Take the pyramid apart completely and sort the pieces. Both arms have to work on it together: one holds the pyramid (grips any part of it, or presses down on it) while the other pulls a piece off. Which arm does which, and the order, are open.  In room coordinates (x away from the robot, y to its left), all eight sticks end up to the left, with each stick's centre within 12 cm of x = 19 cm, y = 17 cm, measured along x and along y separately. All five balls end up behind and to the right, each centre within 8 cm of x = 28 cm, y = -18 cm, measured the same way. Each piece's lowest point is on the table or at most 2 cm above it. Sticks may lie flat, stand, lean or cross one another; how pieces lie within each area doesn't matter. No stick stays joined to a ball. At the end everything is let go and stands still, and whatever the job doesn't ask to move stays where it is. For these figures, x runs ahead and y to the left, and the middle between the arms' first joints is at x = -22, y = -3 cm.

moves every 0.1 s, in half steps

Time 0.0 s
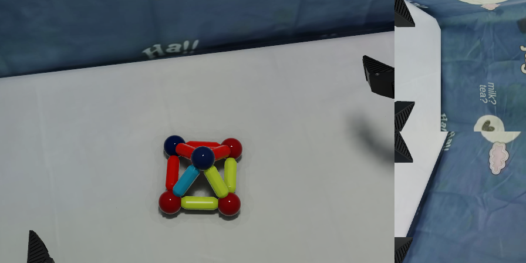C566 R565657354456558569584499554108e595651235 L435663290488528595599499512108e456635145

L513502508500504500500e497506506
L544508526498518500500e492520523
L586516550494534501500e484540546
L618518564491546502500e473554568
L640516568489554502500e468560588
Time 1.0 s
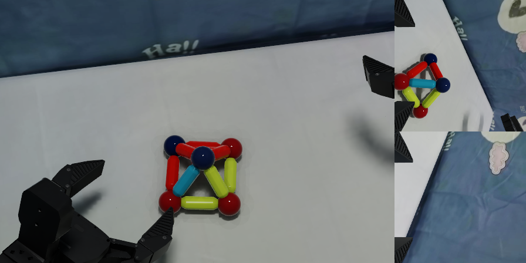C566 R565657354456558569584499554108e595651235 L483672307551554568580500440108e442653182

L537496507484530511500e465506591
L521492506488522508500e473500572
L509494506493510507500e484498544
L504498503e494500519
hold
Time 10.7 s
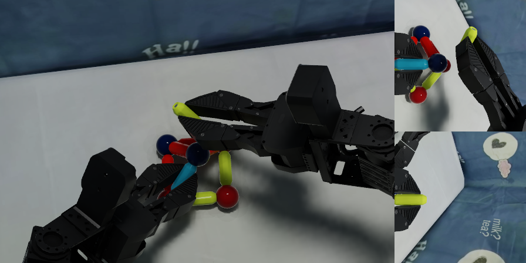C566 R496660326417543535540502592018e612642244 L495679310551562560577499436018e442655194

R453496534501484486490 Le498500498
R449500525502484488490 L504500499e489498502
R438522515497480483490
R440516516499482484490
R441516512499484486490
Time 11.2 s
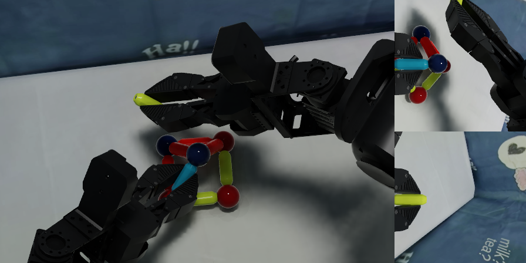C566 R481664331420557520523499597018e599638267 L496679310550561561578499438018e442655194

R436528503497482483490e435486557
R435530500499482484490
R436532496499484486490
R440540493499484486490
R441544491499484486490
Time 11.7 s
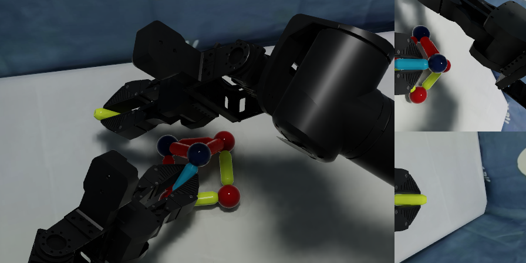C566 R467674330427568507509499600018e584634279 L496679310550561561578498438018e442655194

R447550490499484486490 Le489496504
R451554489497484483490 Le487496504
R469542494498488487490
R478524498501494496490
R486520499
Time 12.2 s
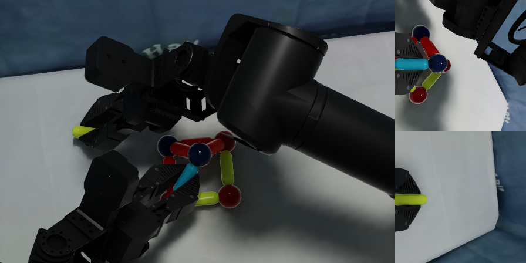C566 R458683329433574500499500600018e573631284 L496679310550561561578498437018e440654194

R491514496500500498514
R495506495500500498513
R498502498500500500510
R498498500
R502478498
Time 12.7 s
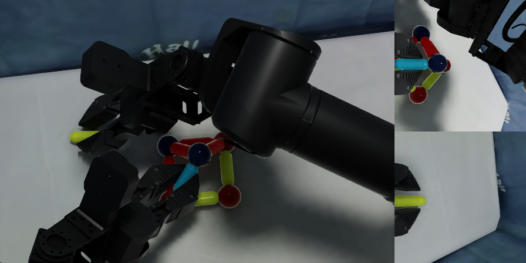C566 R457684328433574500499500600029e573631284 L496679310550561561578498437018e440654194

R508458499e511482516
R534454504503490505500e545478520
R559466509507480505500
R574482509505478505500
R570482507505478507500
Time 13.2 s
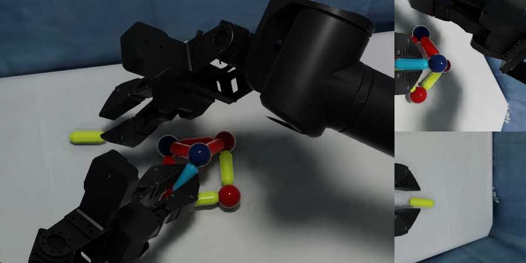C566 R467676328430571493488498599029e584627286 L496679310550561561578498437018e440654194

R570484505505478507500 Le489496502
R571486503505478505500 Le489496502
R573488503505478507500
R575490503505478507500
R577496504505480505500
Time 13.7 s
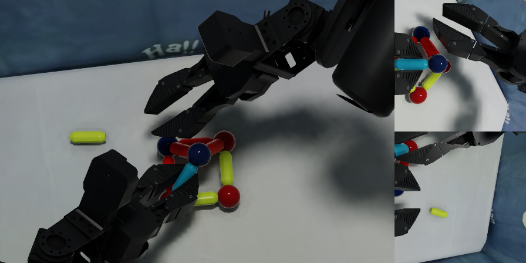C566 R486671328428566479465491593029e601622285 L496679310550561561578498438018e439654195

R573496501505480507500e540496481
R574500497505480507500e534500480
R569504498503484505500
R547504500502490502500
R535504496502490502500
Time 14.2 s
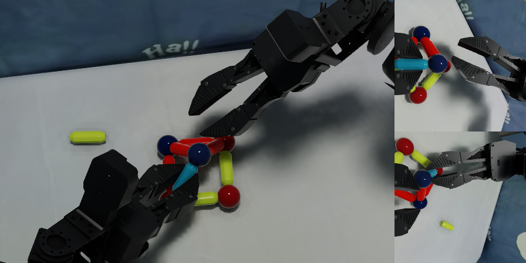C566 R501670326429564470451485586029e608620282 L496679310550561561578498438018e439654195

R532506490501488504500
R532508492502492502500
R526506493502494502500
R521504494502494502500
R519506495500496500500
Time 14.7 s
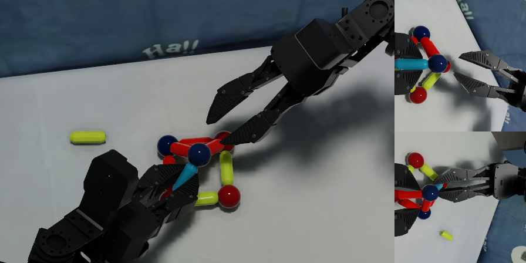C566 R507671324429562466445483582029e611620280 L496679310550561561578498438018e439654195

R517504497500496500500
R515502497500496502500
R517504497500496502500
R515506497
R508504499
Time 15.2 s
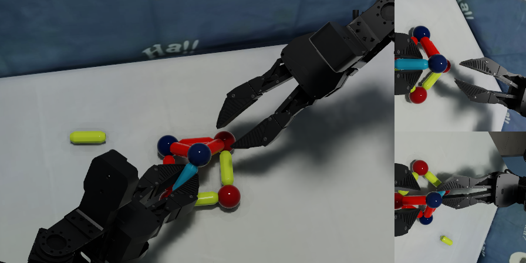C566 R510671323430561464443482580029e612620280 L496679310550561561578498438018e439654195

R504502501
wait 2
R487516496502496500500
R469532490502492500500
R464534485
R472526487
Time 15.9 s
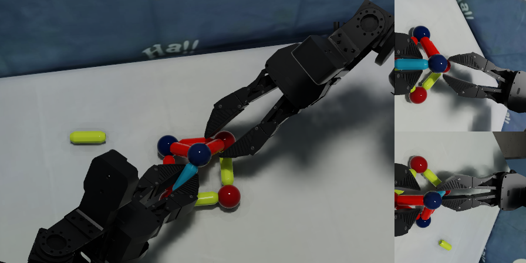C566 R506676321431562462440481578029e607623280 L496679310550561561578498438018e439654195

R483518491
R487516492
R493512495
R497506495
hold
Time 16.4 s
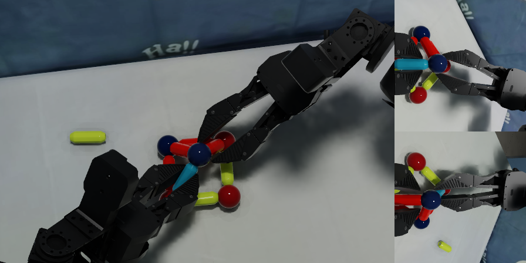C566 R504678320431561462440481578029e606624280 L496679310550561561578498438018e439654195

hold
hold
R498502498500500500471
R498502500500500500471
R500502498500500500479
R500502498500500500483
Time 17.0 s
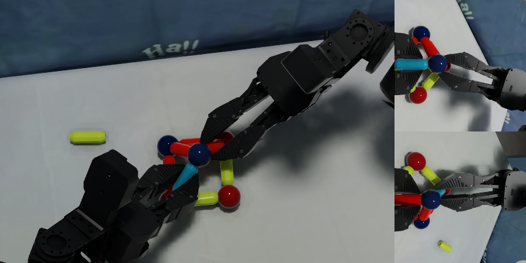C566 R503678320431561462441481578018e606624280 L496679310550561561578498438018e439654195

R500502498500500500483
R500500498500500500483
hold
hold
R502496500494496513490
R506494501487494526490
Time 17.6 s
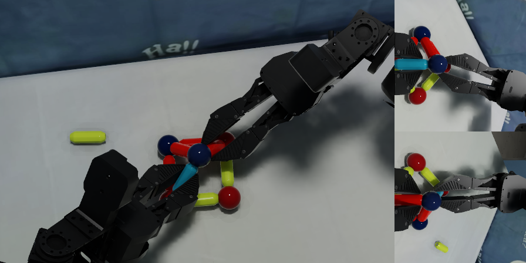C566 R504678319428556459440479577018e604625280 L496679310550561561578498438018e439654195

R503500505479498529490
R501502506475502524490
R497504506472504519490
R495508505471504515490
R493508505475504512490
